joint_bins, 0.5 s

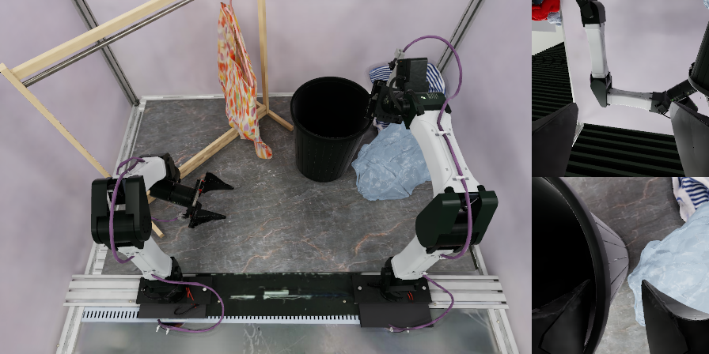R joints 3 95 94 -44 -3 13, 433 -271 256, 72 9 -69, -8 -97 -21, 45. L joints 4 97 54 -80 65 -56, 199 151 174, -17 -92 -36, 98 -17 -4, 84. Camera -178 7 963, 50 4 -87, 0 -100 -4

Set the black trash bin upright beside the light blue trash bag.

125 118 165 81 123 129 255 128 128 128 128 128 128 255
